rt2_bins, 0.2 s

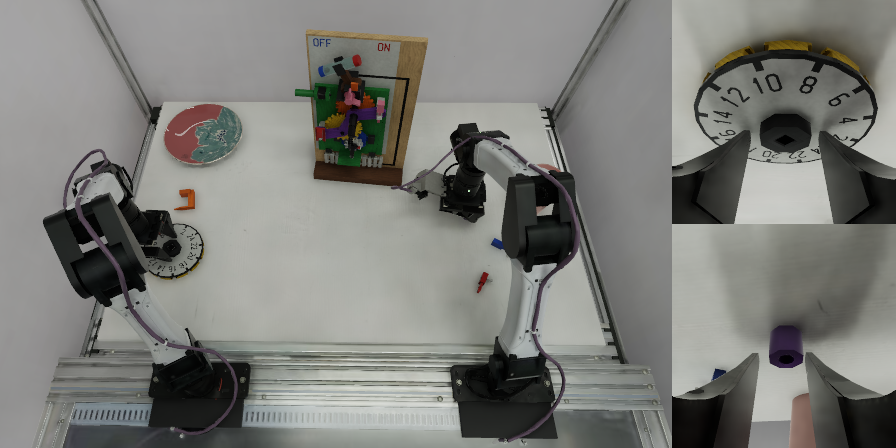R 400 -294 31, 0 0 -100, 99 -11 0, 42. L 294 427 34, 0 0 -100, 100 -6 0, 59. Camera -169 18 962, 49 2 -87, 1 -100 -1

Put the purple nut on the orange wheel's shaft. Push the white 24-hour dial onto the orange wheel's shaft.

0 128 128 128 128 128 128 137 128 128 128 128 128 128 88
